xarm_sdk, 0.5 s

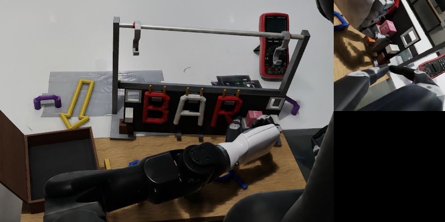R 394 -240 117, 76 55 -35, 61 -40 68, 0, tips -6 97 165, -5 127 173, -16 96 119, -34 97 119, -51 98 109. L 470 -140 92, 96 -26 -10, -27 -96 -3, 47, tips -14 86 171, -15 154 177, 1 103 122, 22 107 121, 38 110 118. Camera -115 202 719, 70 -17 -70, -14 -98 10
right.set_servo_cartesian([393.8, -240.1, 117.2, 117.0, -39.9, 107.9])
right.set_gripper_position(0)
right.move_thumb(-5.5, 97.2, 165.1)
right.move_index(-5.5, 126.5, 173.0)
right.move_middle(-16.3, 96.5, 119.1)
right.move_ring(-33.9, 97.2, 118.7)
right.move_little(-50.7, 97.6, 108.6)
left.set_servo_cartesian([470.2, -139.6, 92.4, -164.4, -84.0, -31.0])
left.set_gripper_position(420)
left.move_thumb(-14.4, 85.9, 171.2)
left.move_index(-15.4, 154.1, 177.4)
left.move_middle(1.1, 103.3, 121.7)
left.move_ring(21.8, 106.7, 120.8)
left.move_little(37.6, 109.6, 117.6)

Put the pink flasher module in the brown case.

right.set_servo_cartesian([393.8, -240.0, 117.2, 117.0, -39.9, 108.0])
right.move_index(-5.5, 126.4, 173.0)
left.set_servo_cartesian([476.3, -145.8, 92.7, -167.8, -83.8, -28.2])
left.set_gripper_position(394)
left.move_thumb(-14.4, 86.3, 171.1)
left.move_index(-15.5, 154.4, 177.4)
